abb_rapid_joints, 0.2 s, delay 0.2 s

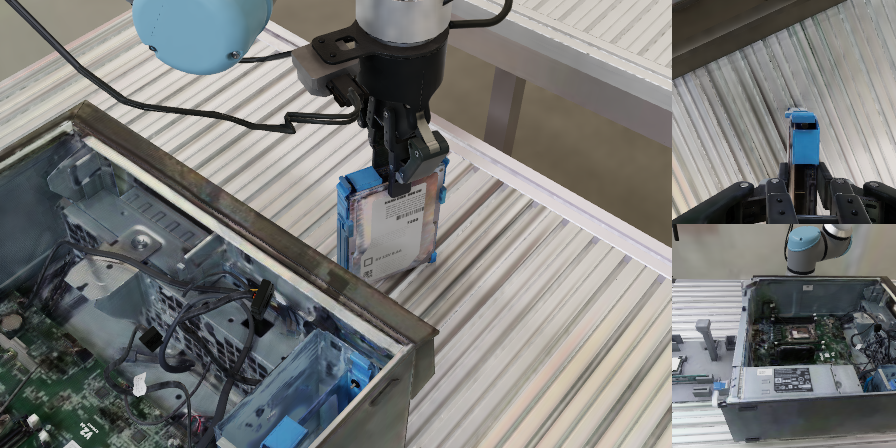R joints 115 -70 95 -116 -90 -42, 485 375 144, 0 0 -100, -91 40 0, 24. Camera 825 -116 729, -43 52 -74, 77 64 0
MoveAbsJ [115.2,-70.2,95.4,-115.5,-89.7,-41.6], vmax, fine, tool0;
g_MoveTo 24.1;

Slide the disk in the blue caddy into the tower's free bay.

MoveAbsJ [114.8,-73.0,86.2,-103.4,-89.7,-41.9], vmax, fine, tool0;
g_MoveTo 0.3;
